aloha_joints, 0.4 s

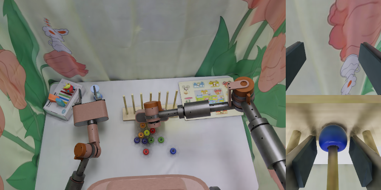R joints -11 97 -14 -79 45 77 -83, 507 -33 35, 58 2 -82, -3 100 1, 37. L joints -86 -88 -62 121 61 -45 -51, 557 253 175, 98 18 0, -18 98 0, 59. Camera -8 -2 1171, 47 0 -88, -4 -100 -2
[-1.501, -1.531, -1.076, 2.110, 1.062, -0.793, -0.897, 0.76, -0.198, 1.696, -0.251, -1.387, 0.782, 1.337, -1.452, 0.47]

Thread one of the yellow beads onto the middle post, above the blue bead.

[-1.499, -1.536, -1.073, 2.105, 1.069, -0.793, -0.899, 0.77, -0.191, 1.693, -0.247, -1.422, 0.785, 1.362, -1.432, 0.43]
